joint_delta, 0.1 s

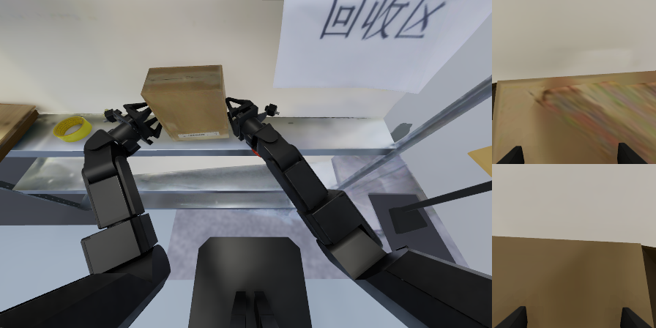R joints -18 3 34 -95 -100 -16 4, 601 72 115, 77 63 5, 7 -1 -100, 51. L joints 10 -9 25 100 94 18 -58, 586 285 117, 83 -55 3, -6 -2 100, 50. Torso joints 60. Base. Camera 219 24 436, 50 0 -87, 0 -100 0

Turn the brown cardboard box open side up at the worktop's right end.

R512514504484502512504499 L487509507511505487486499
